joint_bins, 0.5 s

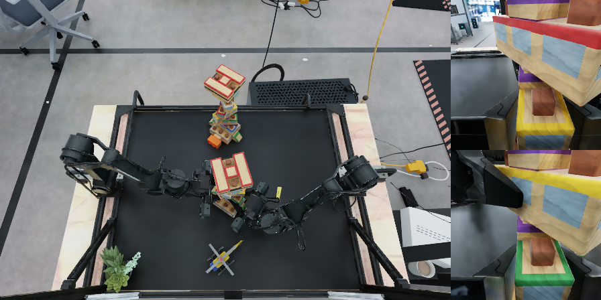R joints 27 117 49 45 60 19, -57 -7 92, 57 80 -19, 82 -58 1, 31. L joints -9 98 34 53 -9 -1, -50 11 142, -1 -98 -18, -100 1 -1, 31. Camera -295 17 1010, 41 0 -91, 0 -100 0

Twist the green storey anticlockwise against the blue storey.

128 128 127 129 128 128 0 127 127 128 126 126 129 145
